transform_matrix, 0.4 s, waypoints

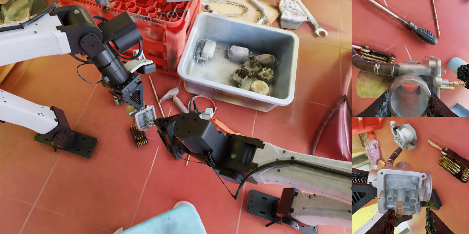R 89 47 171, 32 78 -54, -43 -39 -81, 30. L 130 132 175, -20 -46 -87, -32 -81 50, 33. Camera -113 -59 728, 39 12 -91, 31 -95 1
right matrix: 0.843 -0.434 0.318 0.089 -0.493 -0.388 0.779 0.047 -0.215 -0.813 -0.541 0.171; gripper: 0.030
left matrix: 0.928 -0.319 -0.196 0.130 -0.374 -0.808 -0.456 0.132 -0.013 0.496 -0.868 0.175; gripper: 0.033

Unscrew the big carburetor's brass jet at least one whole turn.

right matrix: 0.844 -0.440 0.307 0.091 -0.481 -0.365 0.797 0.058 -0.238 -0.820 -0.520 0.178
left matrix: 0.927 -0.319 -0.197 0.130 -0.375 -0.807 -0.456 0.131 -0.013 0.496 -0.868 0.175; gripper: 0.000
